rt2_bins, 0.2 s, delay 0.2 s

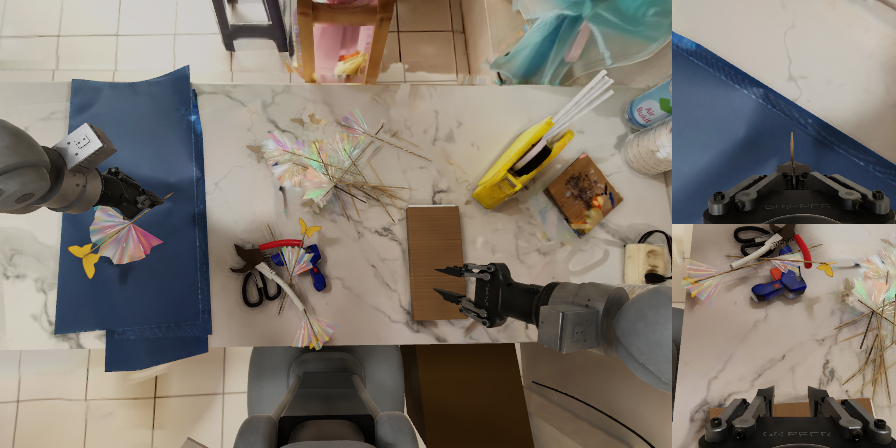R 283 -192 167, 18 47 -86, 98 -7 17, 30. L 436 329 83, 9 -13 -99, -78 -62 1, 2. Camera 295 2 720, 15 -3 -99, 0 -100 3

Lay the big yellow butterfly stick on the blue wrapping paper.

0 127 155 122 133 138 112 180 127 129 117 128 128 128 255
